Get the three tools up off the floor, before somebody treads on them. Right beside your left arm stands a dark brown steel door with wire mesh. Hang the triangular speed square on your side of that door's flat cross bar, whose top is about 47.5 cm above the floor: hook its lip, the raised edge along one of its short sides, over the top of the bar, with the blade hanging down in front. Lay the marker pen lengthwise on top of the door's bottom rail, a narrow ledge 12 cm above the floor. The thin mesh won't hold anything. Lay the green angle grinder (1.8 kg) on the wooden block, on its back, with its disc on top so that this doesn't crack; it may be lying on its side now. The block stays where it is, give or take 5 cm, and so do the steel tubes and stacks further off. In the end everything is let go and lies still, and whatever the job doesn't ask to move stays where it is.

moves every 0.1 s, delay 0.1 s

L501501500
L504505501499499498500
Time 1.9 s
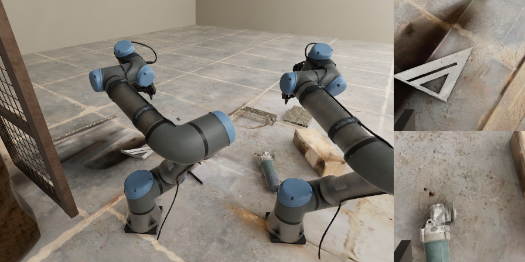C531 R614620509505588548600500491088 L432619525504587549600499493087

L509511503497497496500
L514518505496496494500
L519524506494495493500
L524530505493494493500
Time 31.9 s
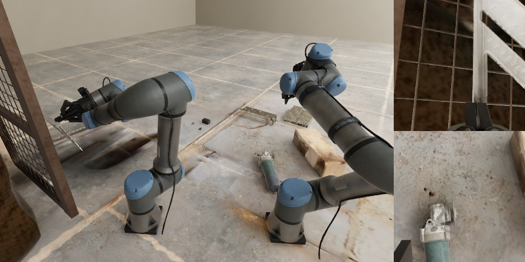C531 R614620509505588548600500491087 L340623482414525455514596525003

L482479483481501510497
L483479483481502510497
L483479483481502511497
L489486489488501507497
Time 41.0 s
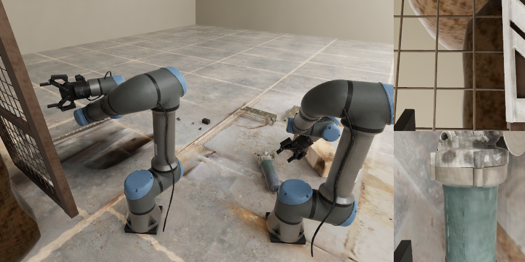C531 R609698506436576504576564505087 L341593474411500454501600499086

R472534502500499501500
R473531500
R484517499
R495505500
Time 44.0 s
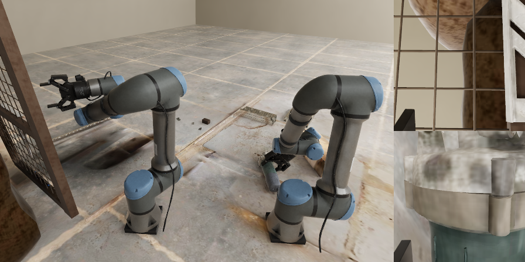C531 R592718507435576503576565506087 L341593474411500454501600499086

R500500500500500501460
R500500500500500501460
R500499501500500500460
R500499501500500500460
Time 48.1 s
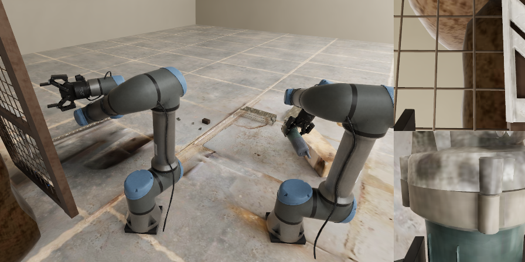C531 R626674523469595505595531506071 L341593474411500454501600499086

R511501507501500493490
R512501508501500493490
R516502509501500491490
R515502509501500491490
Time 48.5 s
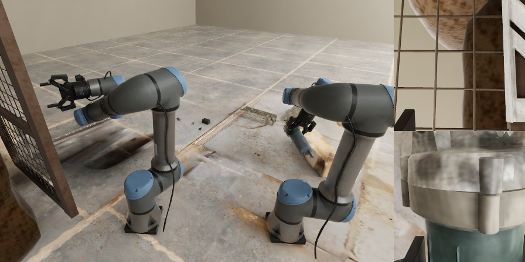C531 R630675525477597506597522506071 L341593474411500454501600499086

R516501509501500491490
R511500507500500494490
R511500507501500494490
R512501507501500493490
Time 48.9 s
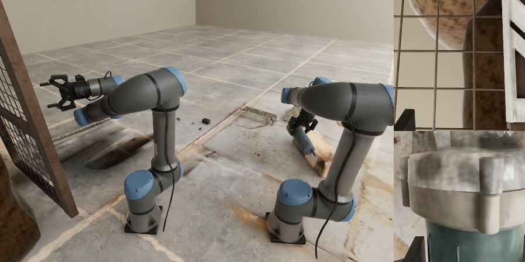C531 R635675528485599506599514506071 L341593474411500454501600499086

R516502509501500491490
R516502509500501491490
R515502510501501491490
R511501507501500493490
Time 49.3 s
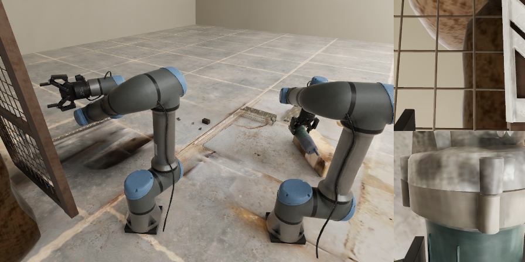C531 R640676530496600506600503505071 L341593474411500454501600499086

R511501506501500493490
R512502506500500493490
R516502509501500491490
R516502509500500491490
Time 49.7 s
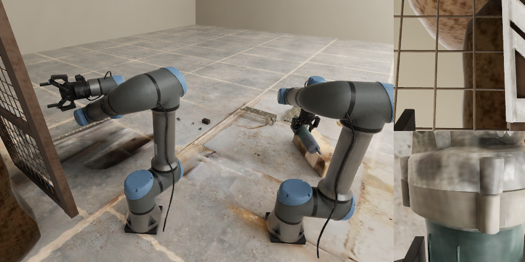C531 R644677532505600507600495506071 L341593474411500454501600499086

R516501509501500491490
R511501506500500493490
R512500507501500493490
R513501507501500493490
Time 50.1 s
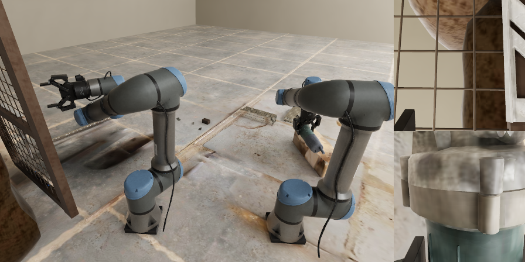C531 R649677535515599508599484506071 L341593474411500454501600499086

R517502509501500491490
R516502509501500491490
R516502508500500490490
R511501506500500493490
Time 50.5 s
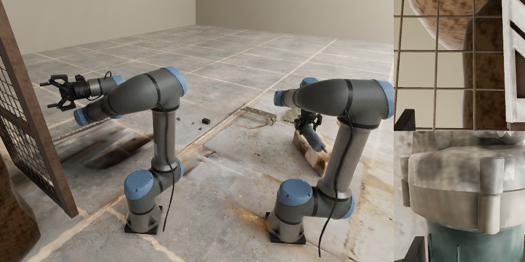C531 R654678538524597508597475505071 L341593474411500454501600499086

R511501506500500493490
R512501507501500493490
R517501509501500491490
R517502508501500491490
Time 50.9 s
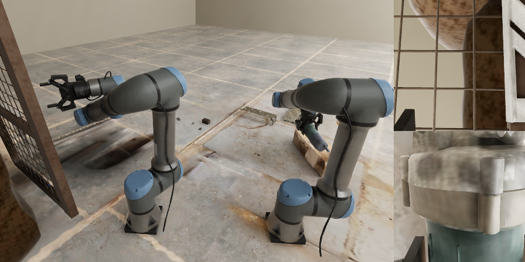C531 R659678540534594509594466505071 L341593474411500454501600499086

R516502508501500491490
R511500506501500493490
R511501506500500493490
R513501507500500492490
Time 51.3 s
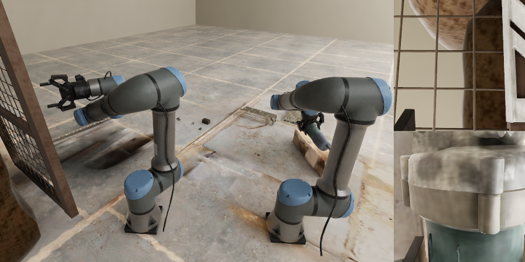C531 R663679542541591509591459505071 L341593474411500454501600499086

R516501509501500490490
R517500509501500490490
R516501508501500491490
R512501506500500494490
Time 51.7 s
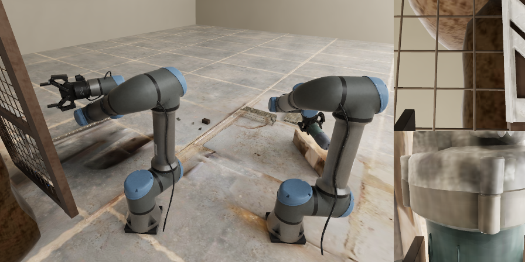C531 R668680545551586510586449505071 L341593474411500454501600499086

R511502506501500493490
R512503506500500492490
R515504508501500490490
R514504507500500491490
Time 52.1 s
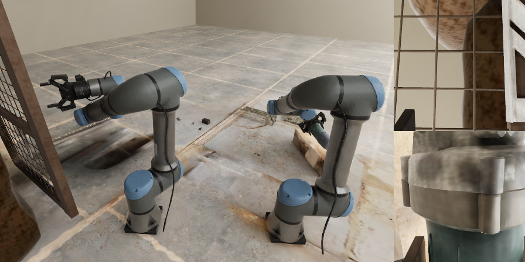C531 R673681547559580510580440504071 L341593474411500454501600499086

R511503506501500492490
R509504505500500494490
R507506504500500496490
R507507503500500496490
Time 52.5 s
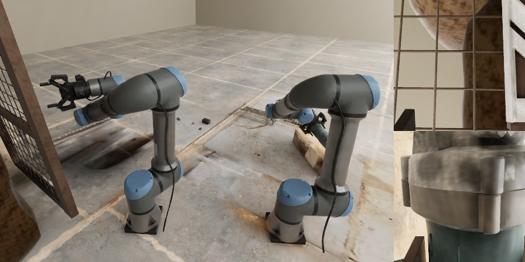C531 R675683549564577510577436504071 L341593474411500454501600499086

R507505503501500496490
R507505502500500496490
R506505503
R505504502500500498490
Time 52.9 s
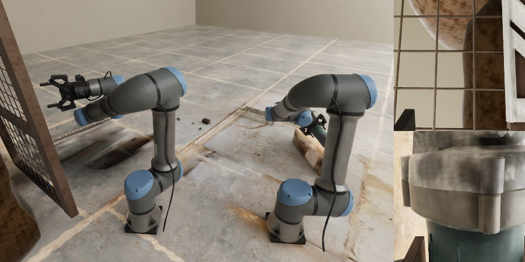C531 R677685549566574510574433504071 L341593474411500454501600499086

R505503502501500498490
R505502501501501497490
R504504501500501497490
R504503501
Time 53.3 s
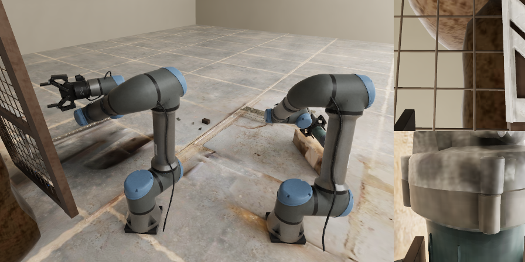C531 R679687550568573510573432503071 L341593474411500454501600499086

R503503502
R503501501500500498490
R504501501
R503501501
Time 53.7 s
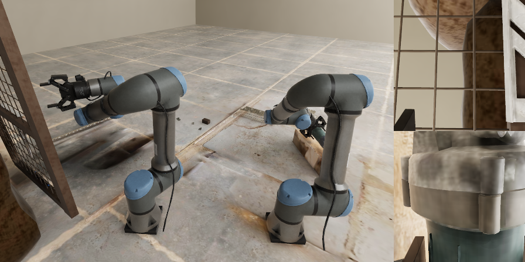C531 R679688550569572510572431503071 L341593474411500454501600499086

R503502501500500498490
R503501501
R503501500
R502501501
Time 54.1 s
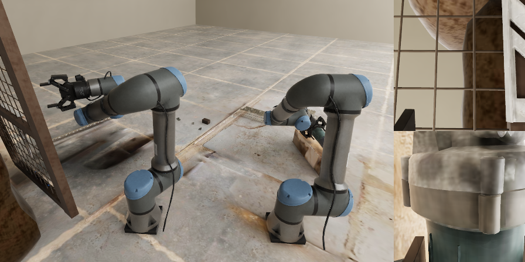C531 R679689551569571510572430503071 L341593474411500454501600499086

R502501501500500498490
R503501501
R503501501
R503501500500500498490
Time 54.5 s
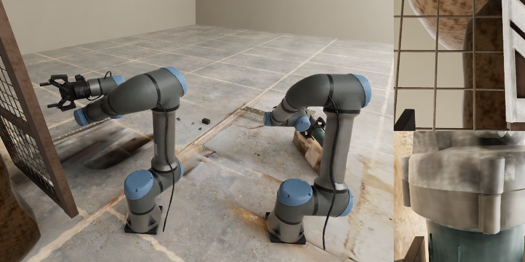C531 R680690551570571510571430503071 L341593474411500454501600499086

R503501500
R503500500
hold
R502499501
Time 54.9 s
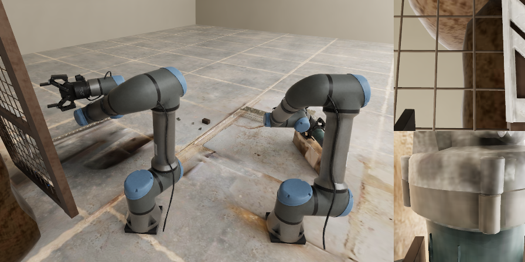C531 R680691551570570510570429503071 L341593474411500454501600499086

R502498501
R501498501
R501498500
R501498500
R502498500
R502497501
R502497501
R502498501
R501500500
hold
R501501500
R502501500
R502502500
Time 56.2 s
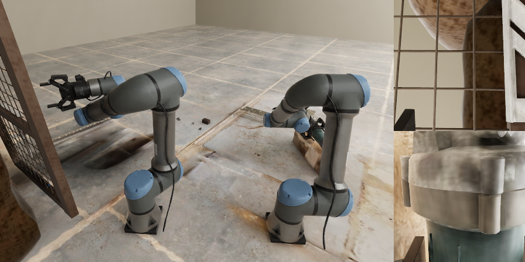C531 R680692551570570510570429503071 L341593474411500454501600499086

R502501500
R501501500
R501501500
R501502500
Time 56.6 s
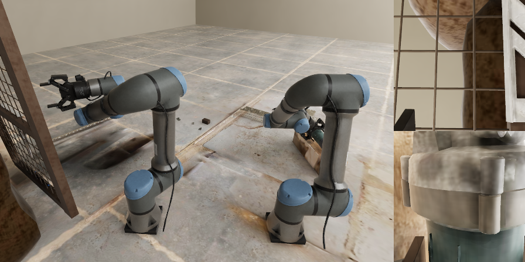C531 R680692551570570510570429503071 L341593474411500454501600499086

R502502500
hold
R501501500
R501501500
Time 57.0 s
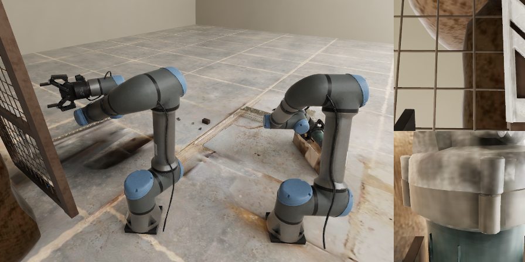C531 R680693551570570511570429503071 L341593474411500454501600499086

R501502500
R501502500
R501502500
R500500500
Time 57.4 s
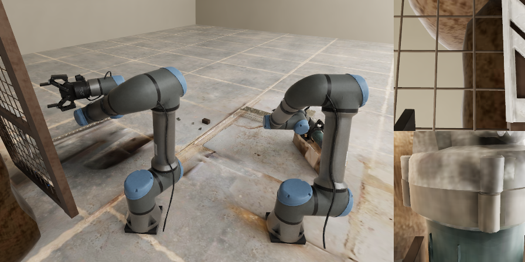C531 R680694551571570511570429503071 L341593474411500454501600499086

hold
hold
hold
R500500500500500500514
R500500500500500500507
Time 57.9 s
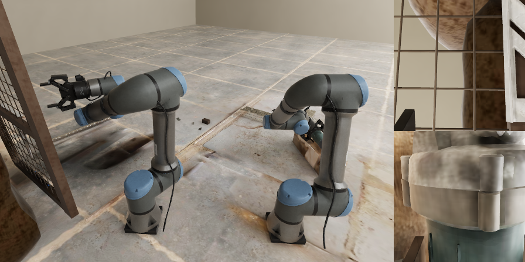C531 R680694551571570511570429503074 L341593474411500454501600499086

R500500500500500500507
hold
R500500500
hold
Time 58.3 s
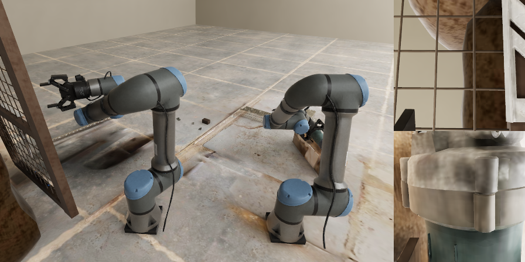C531 R680693551571570511570429503078 L341593474411500454501600499086

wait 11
R498498499
R496496499
R493493498
R493492497
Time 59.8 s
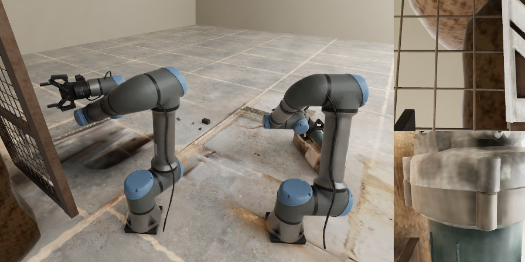C531 R679693551571570510570429503078 L341593474411500454501600499086

R482481496501500500508
R472471495501500500508
R464458496501500500509
R465455497
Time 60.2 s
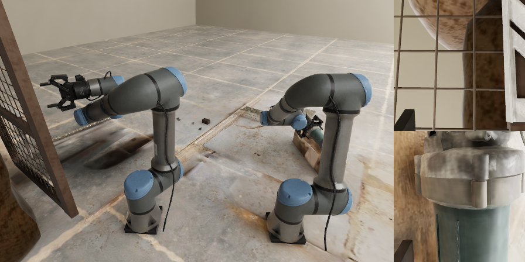C531 R670684550571570511570429503086 L341593474411500454501600499086

R465450500
R465448501
R465447502
R466447501
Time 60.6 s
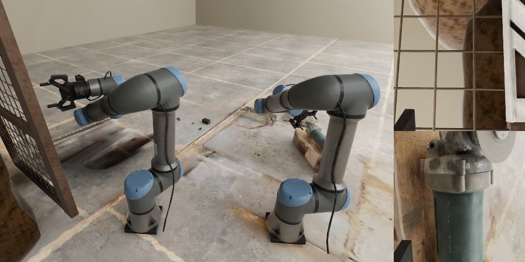C531 R658666550571570511570429503087 L341593474411500454501600499086

R466447501
R466446501
R478465501
R490485501
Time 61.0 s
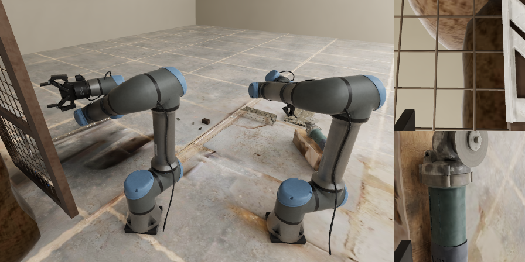C531 R646648551571570511570428503087 L341593474411500454501600499086

hold
hold
hold
hold
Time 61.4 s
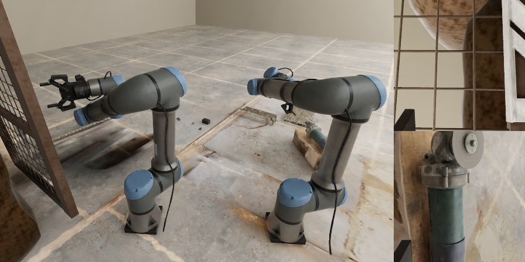C531 R646648551571570511570428503087 L341593474411500454501600499086

hold
hold
hold
hold
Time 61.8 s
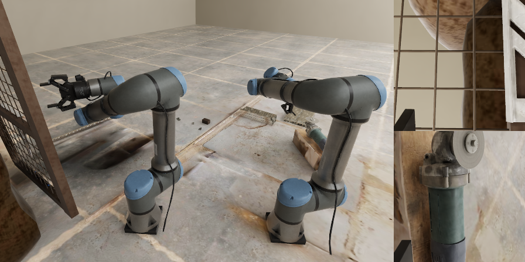C531 R646648551571570511570429503087 L341593474411500454501600499086

hold
hold
hold
hold
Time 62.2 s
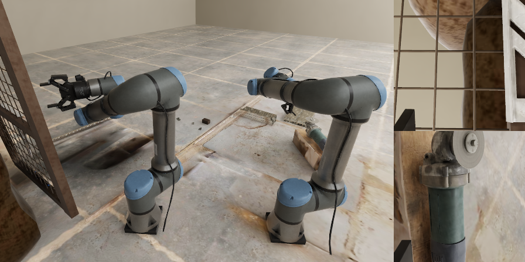C531 R646648551571570511570429503087 L341593474411500454501600499086

done
